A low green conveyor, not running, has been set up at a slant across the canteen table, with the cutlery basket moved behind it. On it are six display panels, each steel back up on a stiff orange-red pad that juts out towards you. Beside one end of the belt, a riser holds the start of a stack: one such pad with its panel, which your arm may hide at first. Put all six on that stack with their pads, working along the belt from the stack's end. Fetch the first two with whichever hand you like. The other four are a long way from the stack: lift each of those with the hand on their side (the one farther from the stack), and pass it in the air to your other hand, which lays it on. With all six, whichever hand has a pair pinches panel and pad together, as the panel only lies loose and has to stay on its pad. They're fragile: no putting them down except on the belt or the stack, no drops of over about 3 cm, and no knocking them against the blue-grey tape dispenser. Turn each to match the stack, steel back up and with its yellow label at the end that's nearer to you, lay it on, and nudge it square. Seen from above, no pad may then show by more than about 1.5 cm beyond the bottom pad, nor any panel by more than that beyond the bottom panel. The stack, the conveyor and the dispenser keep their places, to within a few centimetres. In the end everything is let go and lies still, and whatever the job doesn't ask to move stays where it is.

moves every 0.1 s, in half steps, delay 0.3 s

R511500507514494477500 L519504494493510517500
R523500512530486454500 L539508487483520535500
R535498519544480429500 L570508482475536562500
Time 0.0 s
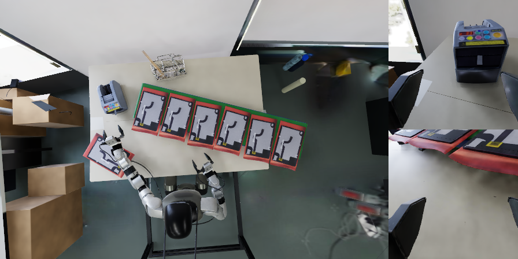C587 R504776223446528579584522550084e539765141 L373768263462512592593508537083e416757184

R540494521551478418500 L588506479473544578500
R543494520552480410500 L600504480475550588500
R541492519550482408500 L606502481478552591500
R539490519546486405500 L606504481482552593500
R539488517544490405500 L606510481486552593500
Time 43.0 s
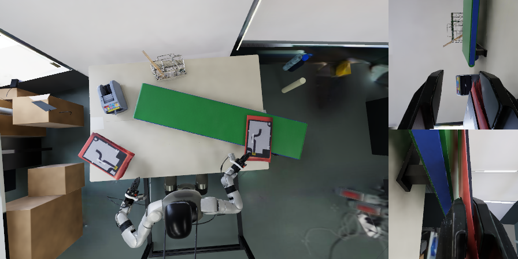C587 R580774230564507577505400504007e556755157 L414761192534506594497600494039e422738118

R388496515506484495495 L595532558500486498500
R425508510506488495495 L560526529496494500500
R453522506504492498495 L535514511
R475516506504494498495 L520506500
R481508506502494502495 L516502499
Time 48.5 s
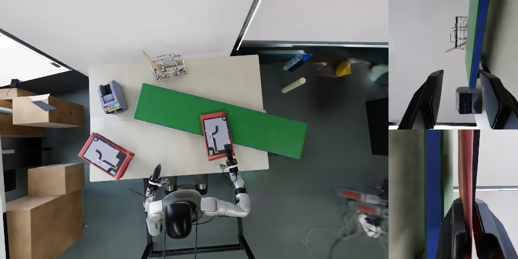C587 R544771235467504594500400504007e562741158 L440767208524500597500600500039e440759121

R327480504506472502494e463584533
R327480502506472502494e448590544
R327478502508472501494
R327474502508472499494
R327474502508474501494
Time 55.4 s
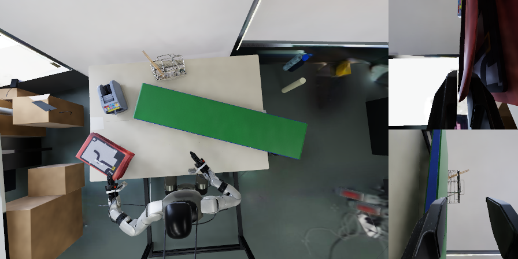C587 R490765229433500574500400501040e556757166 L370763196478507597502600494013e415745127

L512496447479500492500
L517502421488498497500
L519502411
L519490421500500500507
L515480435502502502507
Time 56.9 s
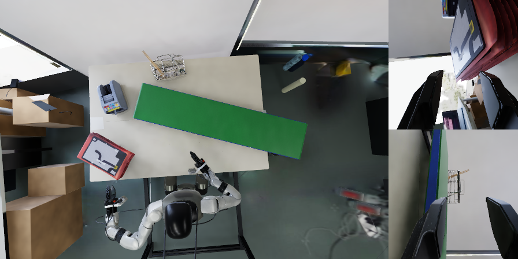C587 R490765229433500574500400501040e556757166 L374756178480525595506597475039e422733117

hold
hold
hold
hold
hold
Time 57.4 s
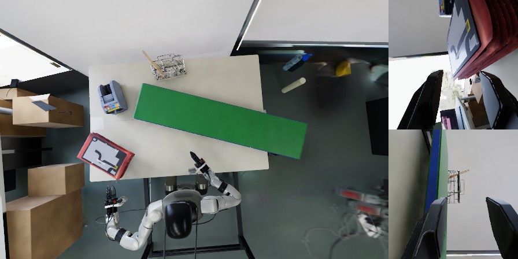C587 R490765229433500574500400501040e556757166 L374757177479527594507596474039e422733116

hold
hold
hold
hold
hold
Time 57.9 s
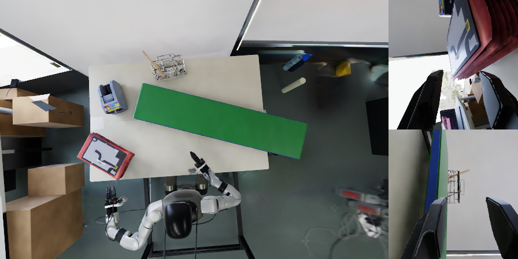C587 R490765229433500574500400501040e556757166 L374757177479527594507596474039e422733116

hold
hold
hold
hold
hold
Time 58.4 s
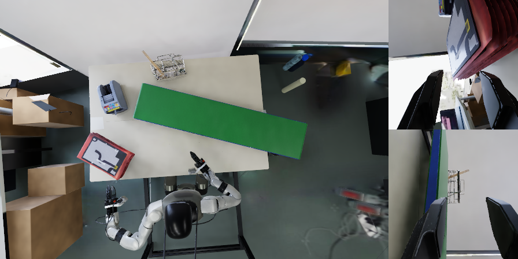C587 R490765229433500574500400501040e556757166 L374757177479527594507596474039e422733116

done
